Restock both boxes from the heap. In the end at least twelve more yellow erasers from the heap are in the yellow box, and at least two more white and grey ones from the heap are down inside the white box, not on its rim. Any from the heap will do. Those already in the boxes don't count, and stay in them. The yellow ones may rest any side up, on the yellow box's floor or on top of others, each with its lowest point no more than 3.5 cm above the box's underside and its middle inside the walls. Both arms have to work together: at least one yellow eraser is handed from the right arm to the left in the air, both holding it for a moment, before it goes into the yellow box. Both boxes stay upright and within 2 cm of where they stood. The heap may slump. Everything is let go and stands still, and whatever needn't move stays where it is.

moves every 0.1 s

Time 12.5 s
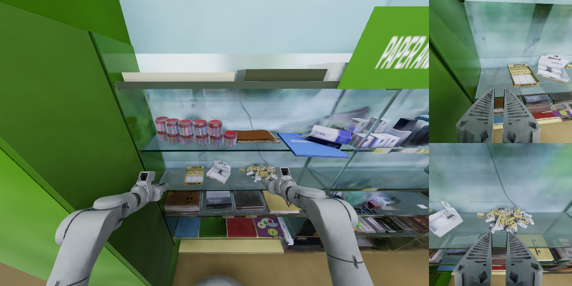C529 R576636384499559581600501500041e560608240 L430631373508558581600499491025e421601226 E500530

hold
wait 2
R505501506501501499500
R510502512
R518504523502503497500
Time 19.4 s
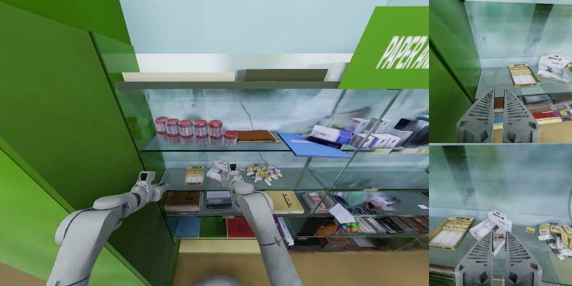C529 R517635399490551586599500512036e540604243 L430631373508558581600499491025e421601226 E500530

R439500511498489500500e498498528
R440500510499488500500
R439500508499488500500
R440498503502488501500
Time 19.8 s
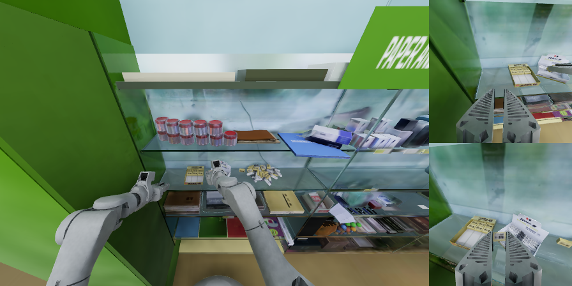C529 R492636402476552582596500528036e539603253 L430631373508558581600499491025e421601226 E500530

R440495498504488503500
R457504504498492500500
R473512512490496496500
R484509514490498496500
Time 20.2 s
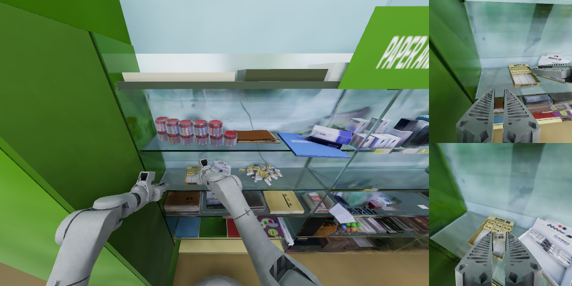C529 R472638403466557575592501540036e535600262 L430631373508558581600499491025e421601226 E500530

R493504513492500497500e492486535
R499504508495500498500e499493521
R503500506
R503501502
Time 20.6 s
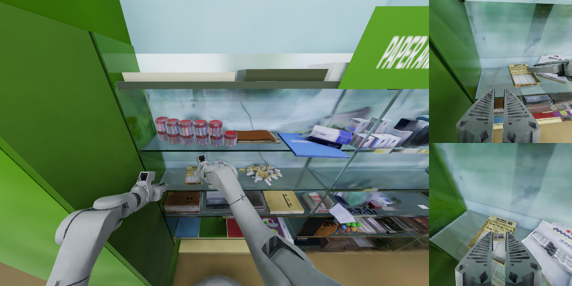C529 R470639405467562572591502541036e533596270 L430631373508558581600499491025e421601226 E500530

R504502501
R504502501
R504502501
R502502501
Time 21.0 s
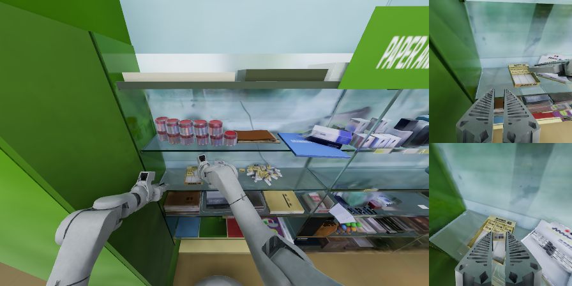C529 R471639405467562571591501541036e533596270 L430631373508558581600499491025e421601226 E500530

hold
hold
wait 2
R500501506499500499500
R500501513497500499500
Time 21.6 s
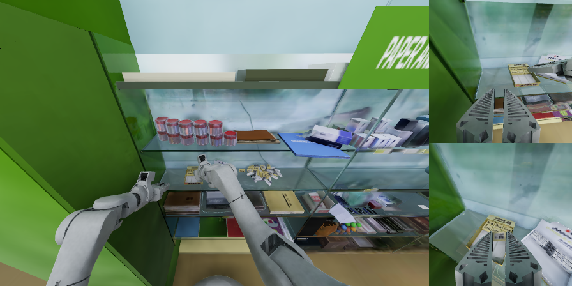C529 R471640407468563571592501540036e532595273 L430631373508558581600499491025e421601226 E500530

R500501522495500498500
R498501528493500497500
R496506522493500497500
R495509515495500498500e501481530
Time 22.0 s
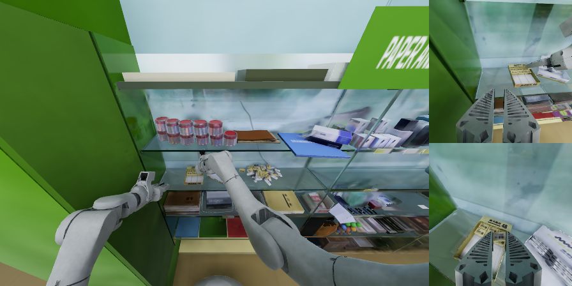C529 R471644415471571565592501539036e529587284 L430631373508558581600499491025e421601226 E500530

R495512507497499499500e508492518
R503510507
R501505503500500500514
R498502500500500501510
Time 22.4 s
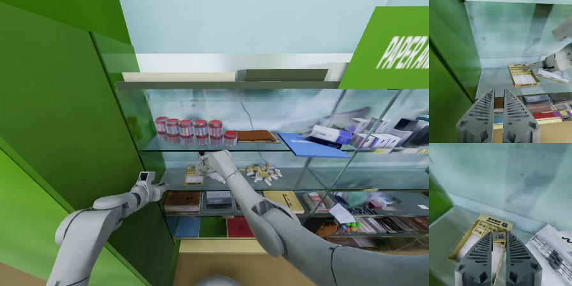C529 R472647417472572563592501540041e530585288 L430631373508558581600499491025e421601226 E500530

R497499500500500501507
R497499500
R497500499
R498500500
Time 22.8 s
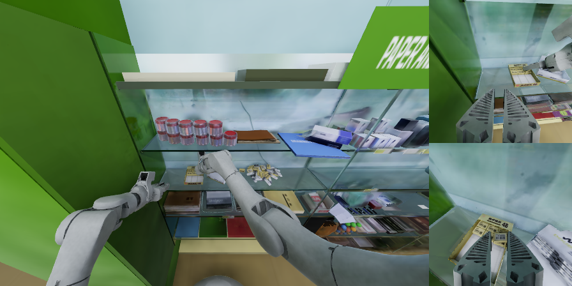C529 R471647417472572563592501540044e530585288 L430631373508558581600499491025e421601226 E500530

R498499500
hold
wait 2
R502494496501500500500
R504487492502500500500
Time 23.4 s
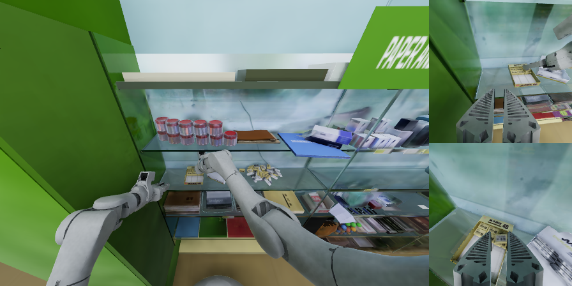C529 R471644416471571564592502539044e531586286 L430631373508558581600499491025e421601226 E500530

R512485482504501501500
R519485475506503502500
R532492464508506503505e527539449
R542497458510508503505e533540436
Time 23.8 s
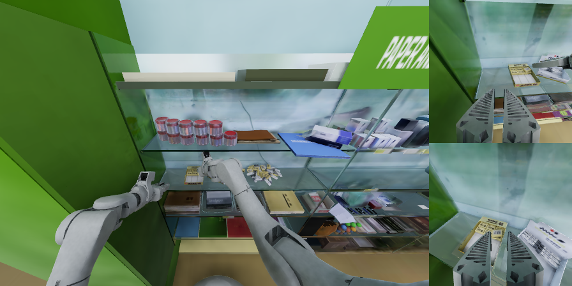C529 R480637407472562573594502534047e537597273 L430631373508558581600499491025e421601226 E500530

R552501460509510503506
R556501464508511503500
R562502476505513501500
R566504486502514500500
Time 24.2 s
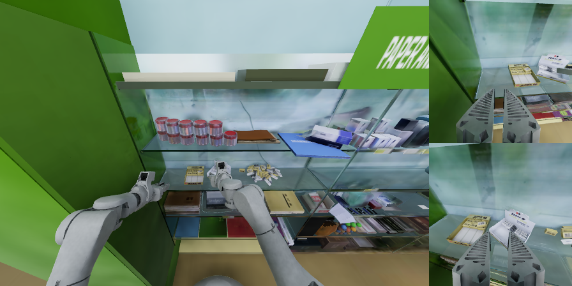C529 R499635397481554582598503521050e546605252 L430631373508558581600499491025e421601226 E500530

R566503495501513500500
R566503499501513500500
R564506507502513500500
R561509514503513500500
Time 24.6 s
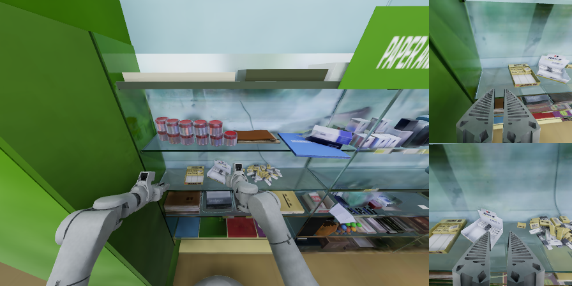C529 R528636399498552586600504500050e549606246 L430631373508558581600499491025e421601226 E500530

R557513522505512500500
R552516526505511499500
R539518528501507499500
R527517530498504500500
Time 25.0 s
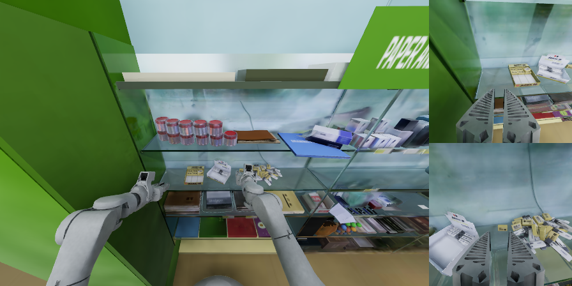C529 R546643407509549587599504488050e550607249 L430631373508558581600499491025e421601226 E500530

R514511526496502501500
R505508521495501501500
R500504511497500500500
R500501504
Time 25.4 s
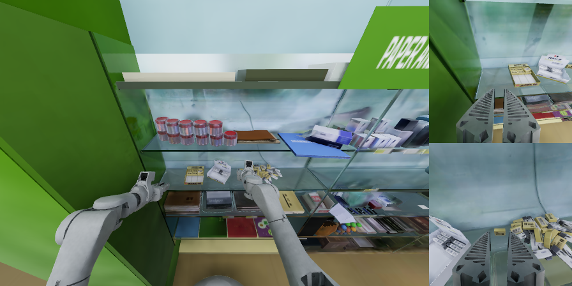C529 R549646415510553584599504486050e549605259 L430631373508558581600499491025e421601226 E500530

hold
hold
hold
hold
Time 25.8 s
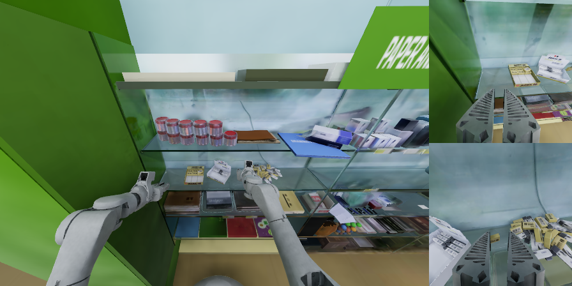C529 R549646415510553584599504486050e549605259 L430631373508558581600499491025e421601226 E500530

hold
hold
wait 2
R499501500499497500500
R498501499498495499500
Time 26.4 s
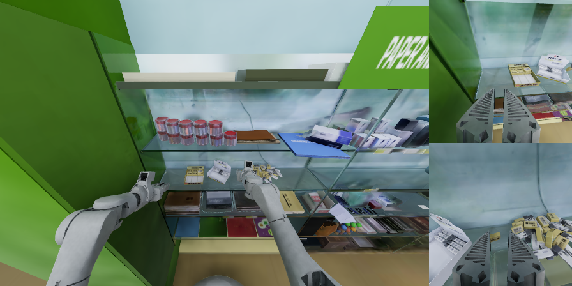C529 R549647415508554584599504488050e551605259 L430631373508558581600499491025e421601226 E500530

R499499499498493499500
R498498500498492499500
R499498500498492499500
R498498500498492499500
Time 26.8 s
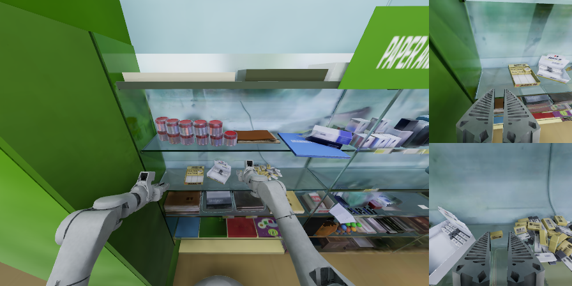C529 R547648414499557582600502499050e556606261 L430631373508558581600499491025e421601226 E500530

R499498500498492499500
R499498500498492498500
R499498500498492498500
R498498500498492498500
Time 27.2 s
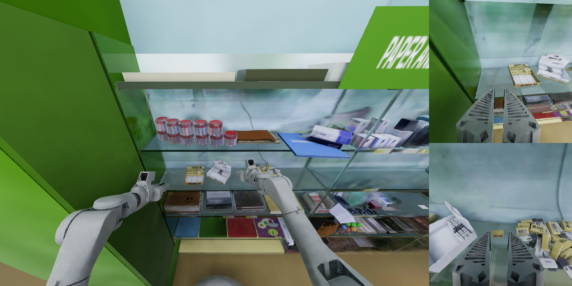C529 R546648414492560580599500510050e563605264 L430631373508558581600499491025e421601226 E500530

R497501503498493499500
R495504505498493499500
R495508509499496499500
R496509512
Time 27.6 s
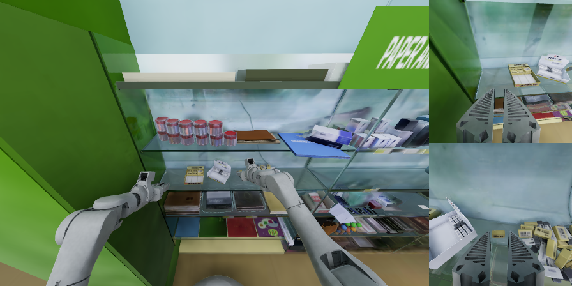C529 R545650416487562577599499517050e567604268 L430631373508558581600499491025e421601226 E500530

R495507513
R496506512
R496502508500500500478
R497499504500500500478
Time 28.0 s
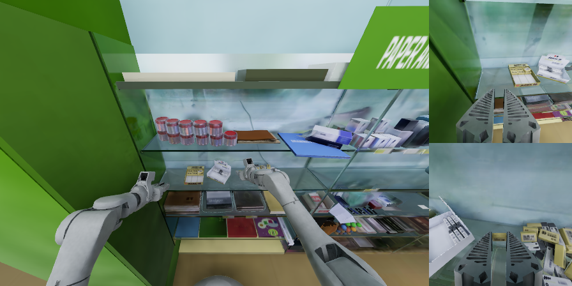C529 R544653420487562577599499517040e566603271 L430631373508558581600499491025e421601226 E500530

R497498501501499500489
R498500499500499500490
R498500500500500500490
hold
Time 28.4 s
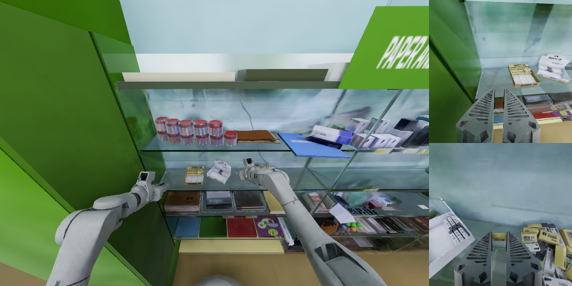C529 R544653420487562577599499517040e566603271 L430631373508558581600499491025e421601226 E500530

hold
hold
hold
R501494498502500500490
R501487496
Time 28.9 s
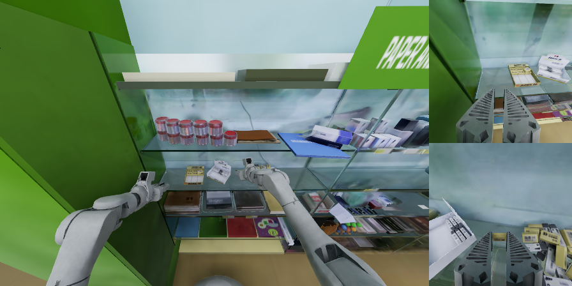C529 R543652420487561578598499517040e566604270 L430631373508558581600499491025e421601226 E500530

R499482488503501501490
R499480482502503501490
R491484470500506501490
R485486463498508502490
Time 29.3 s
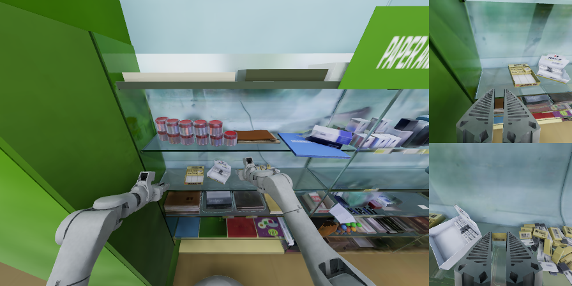C529 R542644412492559580599499512040e562606263 L430631373508558581600499491025e421601226 E500530

R483490463498508502490
R486491467498507502490
R488494474498505502490
R490495481499504501490
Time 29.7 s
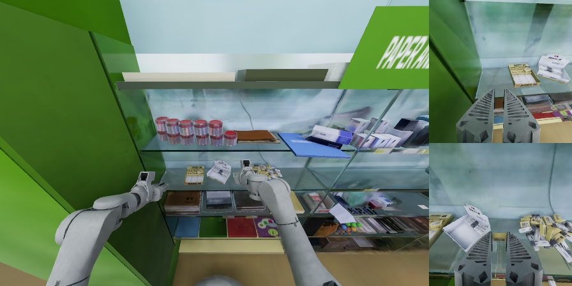C529 R538640400498561579600501502040e552606255 L430631373508558581600499491025e421601226 E500530

R495498490
R497500495
R501501498
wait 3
R500500499500497499490 L508500501501501497500
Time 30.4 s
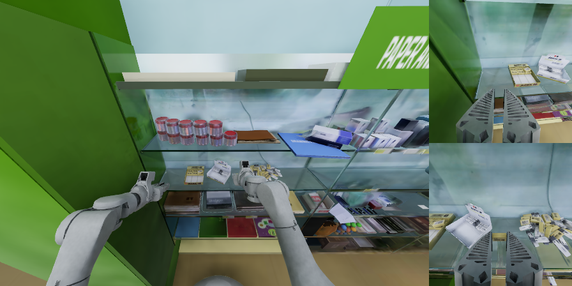C529 R537640398499561579600501501040e550606253 L430631373508558581600499491025e421601226 E500530

R500499499501494499490 L515500503502501495500
R500498499503489497490 L527500505503502492506
R500497499505486496490 L537500506504503490506
R501495500507482495490 L548500508504505486508
